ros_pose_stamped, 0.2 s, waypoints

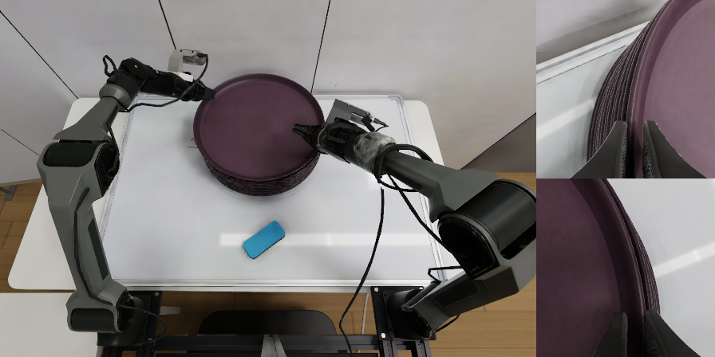R 399 -146 131, 54 -3 -84, -34 -92 -19, 9. L 560 155 127, 38 -61 -69, -50 -76 40, 7. Camera -1 -2 761, 42 -1 -91, -2 -100 0
right_pose: {position: {x: 0.3988, y: -0.1456, z: 0.1314}, orientation: {x: -0.940, y: 0.195, z: -0.277, w: 0.042}}
right_gripper: {position: 0.0090}
left_pose: {position: {x: 0.5598, y: 0.1554, z: 0.1272}, orientation: {x: 0.899, y: -0.195, z: 0.273, w: 0.282}}
left_gripper: {position: 0.0068}

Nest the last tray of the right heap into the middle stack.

right_pose: {position: {x: 0.4018, y: -0.1506, z: 0.1341}, orientation: {x: -0.936, y: 0.207, z: -0.281, w: 0.040}}
right_gripper: {position: 0.0000}
left_pose: {position: {x: 0.5589, y: 0.1516, z: 0.1311}, orientation: {x: 0.897, y: -0.197, z: 0.276, w: 0.283}}
left_gripper: {position: 0.0000}
